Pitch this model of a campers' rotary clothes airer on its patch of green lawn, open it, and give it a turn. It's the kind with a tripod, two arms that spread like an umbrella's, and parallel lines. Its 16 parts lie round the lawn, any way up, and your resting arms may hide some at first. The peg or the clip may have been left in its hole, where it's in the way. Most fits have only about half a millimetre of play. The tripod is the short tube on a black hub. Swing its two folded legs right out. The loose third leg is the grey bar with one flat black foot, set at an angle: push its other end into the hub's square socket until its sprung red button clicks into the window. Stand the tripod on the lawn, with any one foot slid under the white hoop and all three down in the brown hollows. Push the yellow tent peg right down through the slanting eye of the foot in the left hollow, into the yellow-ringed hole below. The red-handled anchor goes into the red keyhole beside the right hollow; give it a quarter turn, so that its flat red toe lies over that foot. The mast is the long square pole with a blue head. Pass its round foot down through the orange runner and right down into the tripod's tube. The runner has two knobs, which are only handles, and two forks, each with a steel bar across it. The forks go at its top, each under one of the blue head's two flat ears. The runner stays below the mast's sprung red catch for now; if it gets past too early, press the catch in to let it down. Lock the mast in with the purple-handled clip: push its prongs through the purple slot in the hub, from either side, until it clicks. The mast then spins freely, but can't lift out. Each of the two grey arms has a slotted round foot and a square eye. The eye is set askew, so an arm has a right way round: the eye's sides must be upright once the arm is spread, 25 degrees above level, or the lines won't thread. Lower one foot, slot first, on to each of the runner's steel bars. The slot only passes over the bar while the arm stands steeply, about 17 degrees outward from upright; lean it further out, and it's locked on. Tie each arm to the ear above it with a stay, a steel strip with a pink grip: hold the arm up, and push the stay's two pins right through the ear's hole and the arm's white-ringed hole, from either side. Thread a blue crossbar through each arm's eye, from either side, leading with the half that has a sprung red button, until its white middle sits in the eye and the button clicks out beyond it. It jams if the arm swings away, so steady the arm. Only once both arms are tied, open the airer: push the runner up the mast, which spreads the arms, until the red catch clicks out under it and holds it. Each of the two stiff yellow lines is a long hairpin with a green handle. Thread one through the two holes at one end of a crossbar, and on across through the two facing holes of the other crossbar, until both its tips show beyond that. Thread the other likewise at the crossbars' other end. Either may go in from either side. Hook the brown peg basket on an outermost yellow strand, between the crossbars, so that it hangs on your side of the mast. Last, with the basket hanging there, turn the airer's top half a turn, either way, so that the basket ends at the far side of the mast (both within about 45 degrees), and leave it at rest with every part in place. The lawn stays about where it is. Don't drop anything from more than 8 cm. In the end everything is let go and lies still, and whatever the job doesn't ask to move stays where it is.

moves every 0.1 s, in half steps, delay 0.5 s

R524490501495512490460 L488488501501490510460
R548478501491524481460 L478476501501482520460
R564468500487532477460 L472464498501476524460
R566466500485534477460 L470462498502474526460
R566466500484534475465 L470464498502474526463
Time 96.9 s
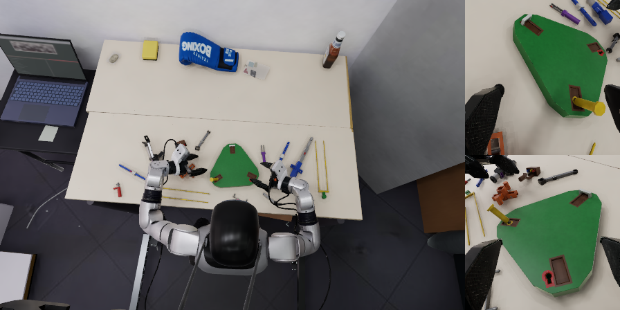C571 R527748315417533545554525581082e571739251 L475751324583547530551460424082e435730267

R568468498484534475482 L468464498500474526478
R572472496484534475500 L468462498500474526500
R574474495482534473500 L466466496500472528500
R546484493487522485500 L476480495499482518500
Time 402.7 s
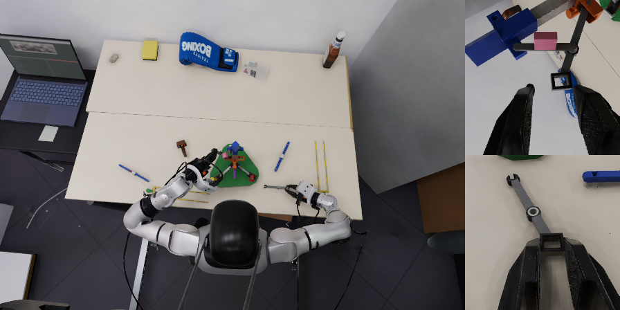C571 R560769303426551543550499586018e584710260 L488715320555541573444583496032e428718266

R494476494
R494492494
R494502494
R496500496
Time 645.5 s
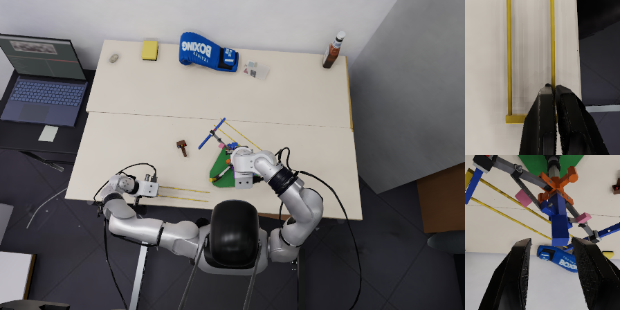C571 R509699315497590544400501493034e545658268 L431762294547588495489501401003e425697264

R497512520506502500500
R497512520506502498500
R497510518506500498500
R499506516
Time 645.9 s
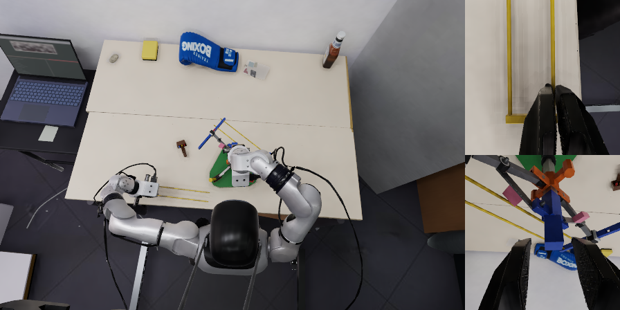C571 R507702318496589546400500492034e545660271 L431762294547588495489501401003e425697264

R501502512
R503500510
R503500510
R503500510
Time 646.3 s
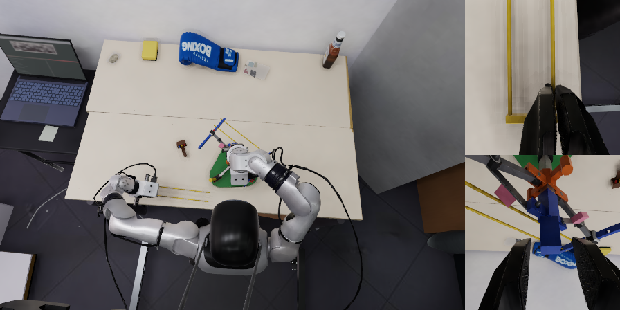C571 R506704319495588547400499492034e545660271 L431762294547588495489501401003e425697264

R503500510
R503500510
R503500510
R502498508
R502498506
R502498504
R502498504
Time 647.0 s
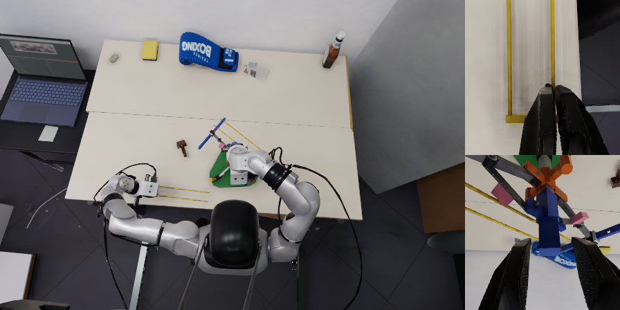C571 R506705320495588548400500491034e545660272 L431762294547588495489501401003e425697264

hold
hold
hold
hold
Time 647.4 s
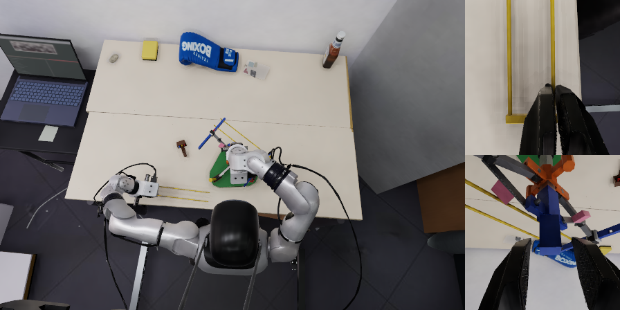C571 R506704321496587549400500492034e544660272 L431762294547588495489501401003e425697264

R500512508
R499522512
R499524514
R501520510
R500516508
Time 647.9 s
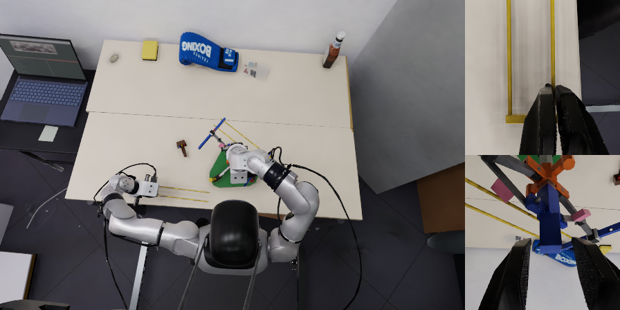C571 R506704321496587549400500492034e544661272 L431762294547588495489501401003e425697264

R498516508
R498516508
R498514508
R498512506
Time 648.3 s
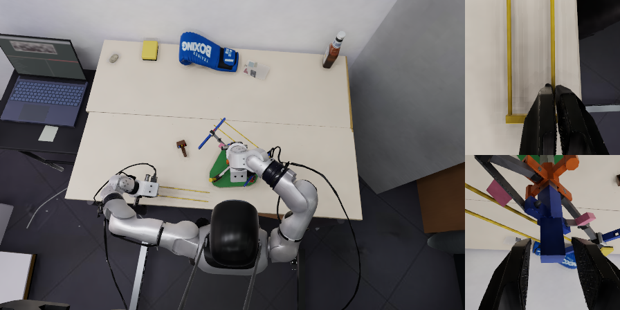C571 R506708323496587549400500492034e544662274 L431762294547588495489501401003e425697264

R498508502500502500466
R500502500500502500466
R500500498500500500481
R498502498500500500482
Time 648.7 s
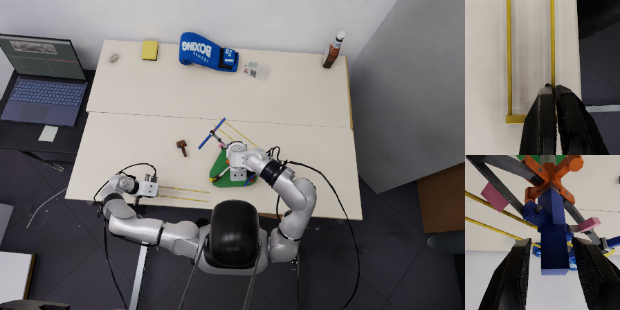C571 R506711324496587549400500492034e544663275 L431762294547588495489501401003e425697264

R498500498500500500482
hold
hold
hold
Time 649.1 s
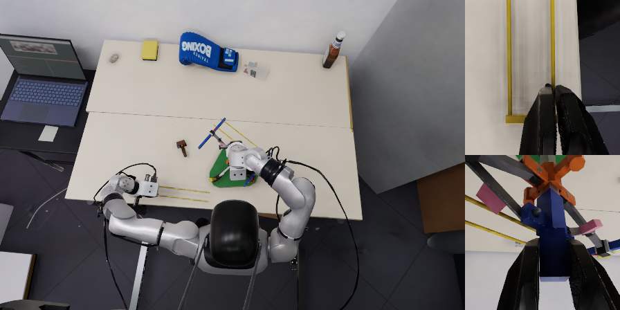C571 R506711325496587549400500493019e544663276 L431762294547588495489501401003e425697264

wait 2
R498500500500484500490
R498500500500466500490
R498500500500454500490
R498500498500452500490
R498500498500452500490
R496500498500450500490
R496500496500450500490
R496500496502452500490
R496500496500452500490
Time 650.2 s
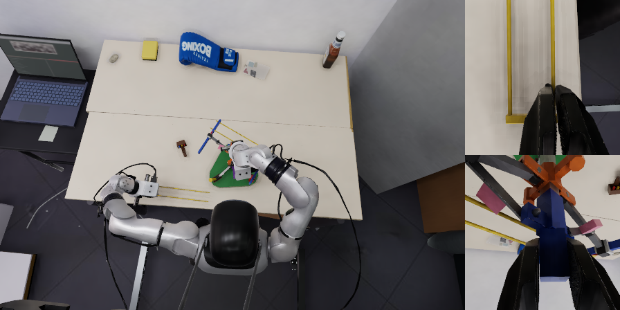C571 R506711325485587547404499472019e547664277 L431762294547588495489501401003e425697264

R496500496500452500490
R496500496500452500490
R496500496500452500490
R498500496500452500490
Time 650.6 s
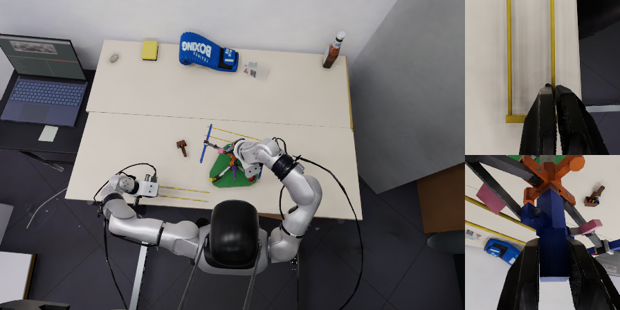C571 R505711325472587541416499445019e550667279 L431762294547588495489501401003e425697264

R498500496500452500490
R496500494500450500490
R496500494502450502490
R496500494502448502490
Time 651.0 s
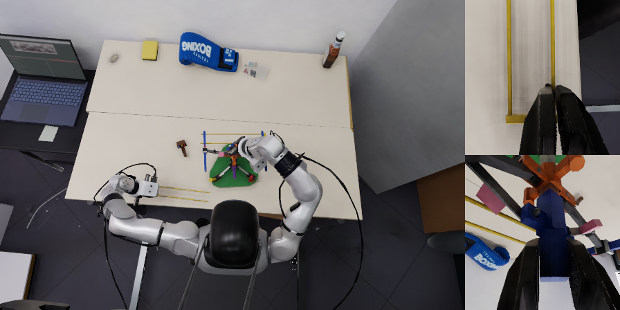C571 R505711325461587532435499424019e551671282 L431762294547588495489501401003e425697264

R496500492500448502490
R496500496500466500490
R496500496500484500490
R496500496
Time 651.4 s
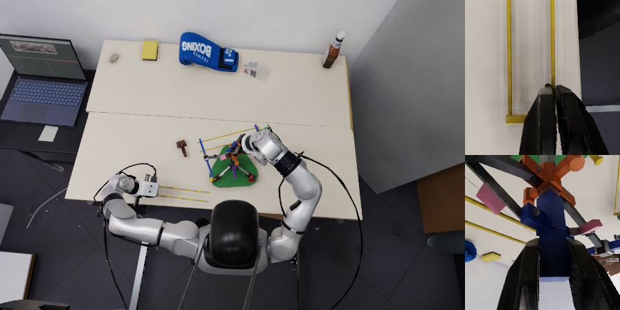C571 R505711325454586520458498409019e552673283 L431762294547588495489501401003e425697264

R496500496
R496500496
R496500496
R498500496
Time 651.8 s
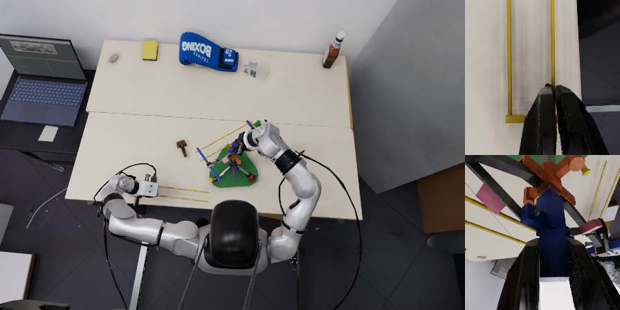C571 R505711325450586510478498403019e551673284 L431762294547588495489501401003e425697264

R498500496
R496500496
R496500496
R498500496
R498500496
R496500496
R498500498500498502515
R500500500500498502515
R508486498498498500511
R518468497
R526456498e497470476
R526454498e496468474
R518470499
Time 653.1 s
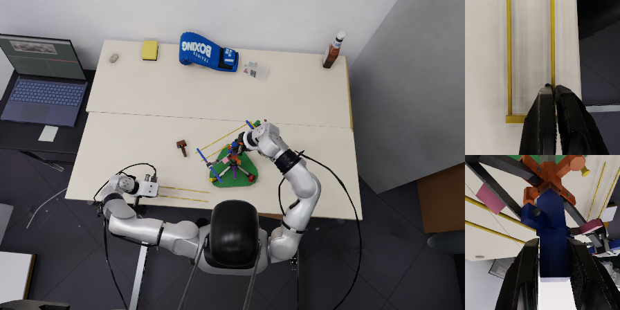C571 R505712325450586510478498402031e551673283 L431762294547588495489501401003e425697264

R510488501
R504494500
R500492500
R500492500
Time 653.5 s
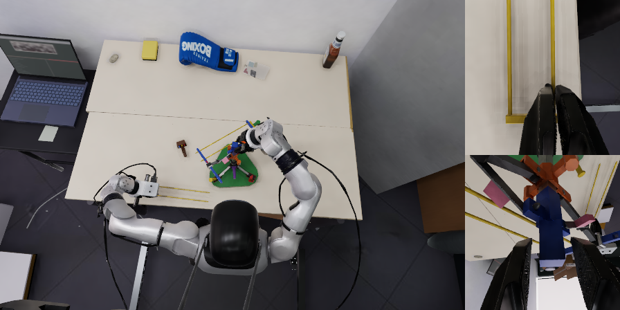C571 R508706324451587509480499402032e551671282 L431762294547588495489501401003e425697264

R500494500
R500494500
R498494498
R500494500
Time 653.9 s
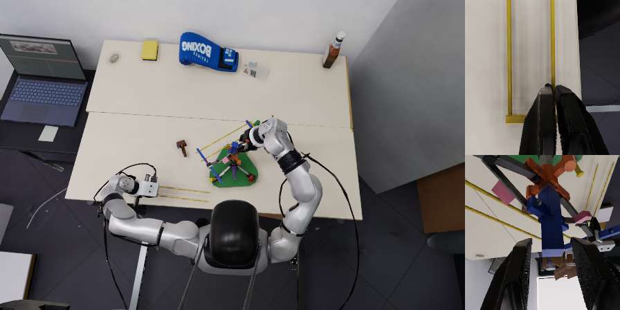C571 R509705324450586508479497402032e551669280 L431762294547588495489501401003e425697264

R500494498
R500494498
R500494498
R498494498
R504480496502500504500 L508472503504504498498
R508464494 L518444505510506497498
R512454493504502506500 L528426504514510497498
R510468497504504504500 L524454501506508498498
R512456495504506506500e494476474 L540444504512516495498
R511436489506508508500e492470468 L553420509524520493498
R509418485507510516500 L569400514534526492498
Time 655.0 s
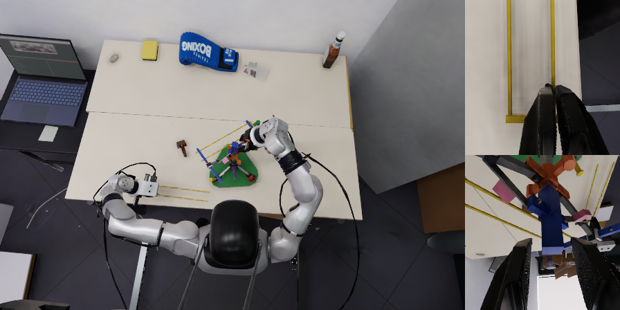C571 R510703323449586508479497402032e551668280 L431757295548588498488504401003e425695262

R509422485507512518500 L575404511534530492498
R509422483507516520500 L579408513534530492498
R507424480509516521500 L577410515535528490498
R505434480509516523500 L571420514534524492498
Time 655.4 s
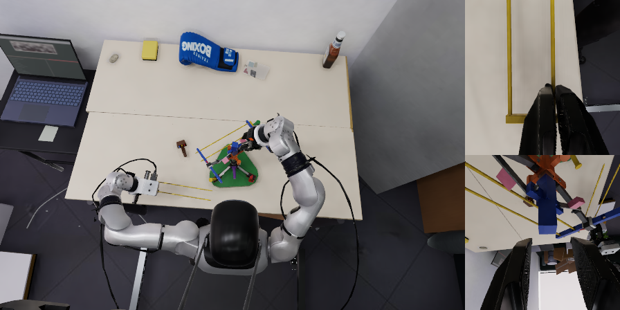C571 R511694322447584513477501403032e551665276 L436744296549587504482515403003e426689256

R503444478509516523500 L565430512532522492498
R501458476509514523500 L557444511526518492498
R500468474509514523500 L549454509524514493498
R498476472509512521500 L543460509522512493498
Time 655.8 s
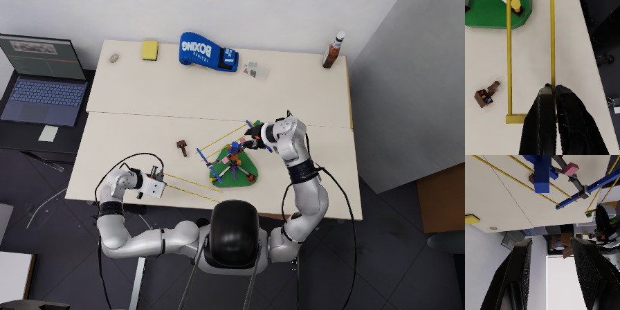C571 R513680319440577522470503405032e552661270 L448728298554583514468536412003e427685249

R496482472509512519500 L543460507522512493498
R494492472509512519500 L551456511526514492498
R496498472509512521500 L559450510530516492498
R494512470509510521500 L565448512536518492498
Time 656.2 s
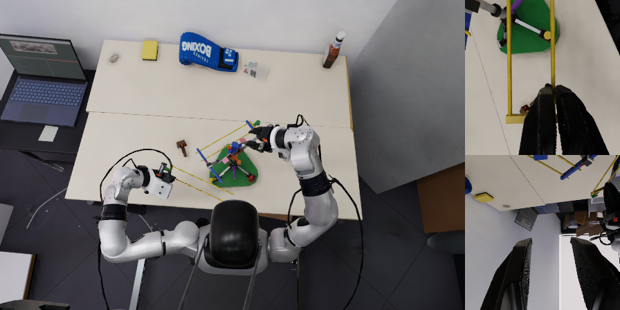C571 R514671316432565535459506409032e557660264 L457718300559578522461551423003e427684246

R492520468509510519500e555548487 L569450512538520492498
R490538471509510519500e557558486 L571454512540520494498
R488546467513508517500 L571458512540520496498
R474554474515506517500 L569466510542520499498
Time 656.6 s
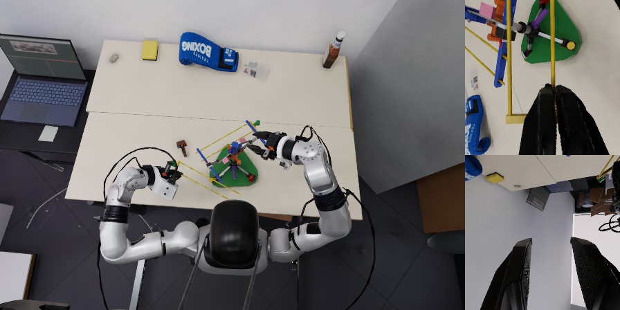C571 R516668313428552547449506414032e566664258 L465710302564571529459564435003e427684246

R465562486511506515500 L569472510542520499498
R470542494507504510500 L567478508542518501498
R484520495 L567480508542518503498
R494504498 L565482508542518503498
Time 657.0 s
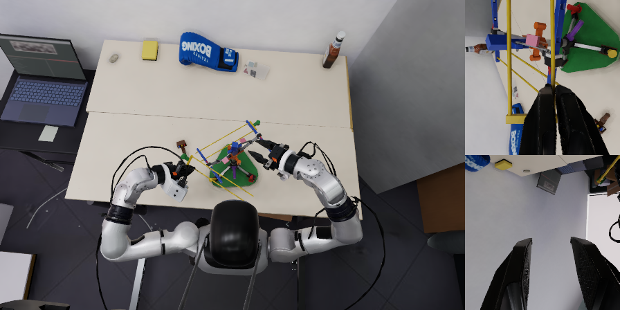C571 R517673309427539556440504420032e576672255 L477702304571560537456579457003e427685248

L565484508542518505498
L563488508544516505498
L561488508544516505498
L539492508530510504498
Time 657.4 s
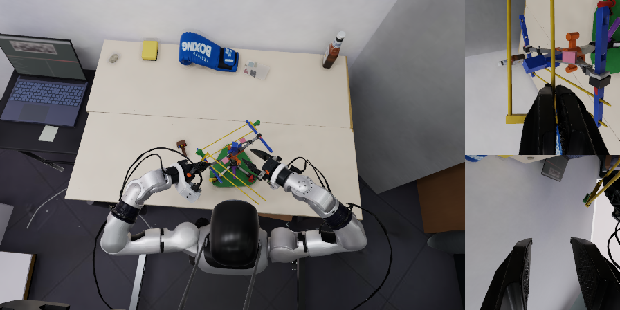C571 R513681307427531561437505422032e580679252 L488697306576550542452586484003e427685252

L534490506528508502498
L534490506526508502498
L538492504528510504498
L524492505520506503498
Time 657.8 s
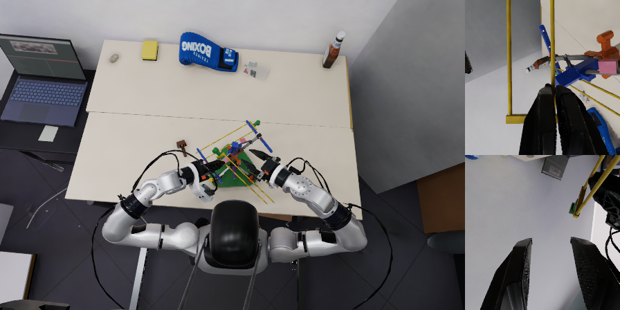C571 R513681308427530561437505422032e580679252 L500696307579541545449586511003e427685259

L520494505518504501498
L520494503516506501498
L522494503516506501498
L520496503514506501498
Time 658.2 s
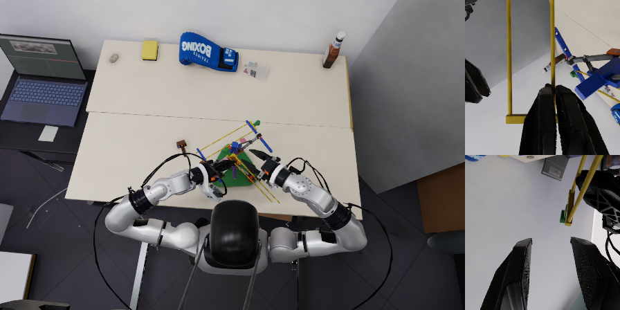C571 R513681308427531561437505422032e580679252 L506695307581537545449582526003e428686265

L520496503514504501498
L520496503514504501498
L516496501514504501498
L510496501510502501498
